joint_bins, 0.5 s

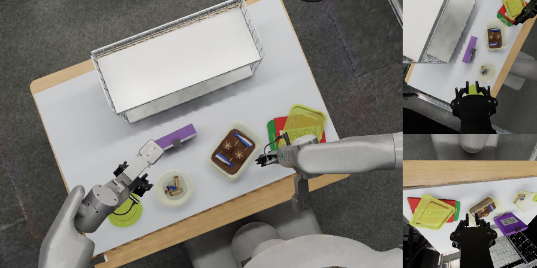R joints 34 47 -82 -113 -60 -17 61, 253 -96 86, 11 19 -98, 0 98 19, 19. L joints -70 73 101 -113 -48 41 -22, 337 231 188, 17 -31 -94, -89 -45 -1, 21. Camera 285 88 1378, 7 -3 -100, -38 -92 0

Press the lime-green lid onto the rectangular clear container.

119 148 138 129 150 150 130 72 128 131 127 126 126 130 128 71
